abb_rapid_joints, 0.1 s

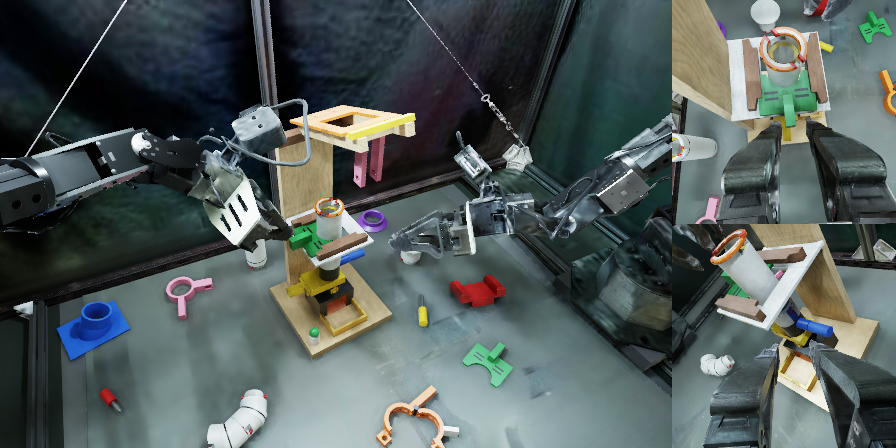R joints -19 -9 60 26 -36 14, 175 -102 163, 53 79 -30, 63 -60 -49, 22. L joints 38 -2 18 -37 41 54, 214 59 217, 2 -70 -71, -100 -5 2, 19. Camera -225 189 633, 67 -32 -67, -42 -91 1
T_ROB_R: MoveAbsJ [-18.9,-9.1,59.6,26.2,-35.8,14.2], vmax, fine, tool0;
T_ROB_R: g_MoveTo 22.1;
T_ROB_L: MoveAbsJ [38.1,-2.5,18.2,-36.5,41.4,54.0], vmax, fine, tool0;
T_ROB_L: g_MoveTo 18.6;

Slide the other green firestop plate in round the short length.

T_ROB_R: MoveAbsJ [-20.5,-10.6,60.5,28.5,-28.1,22.2], vmax, fine, tool0;
T_ROB_R: g_MoveTo 21.6;
T_ROB_L: MoveAbsJ [38.4,-3.0,18.1,-36.3,41.6,53.4], vmax, fine, tool0;
T_ROB_L: g_MoveTo 19.2;
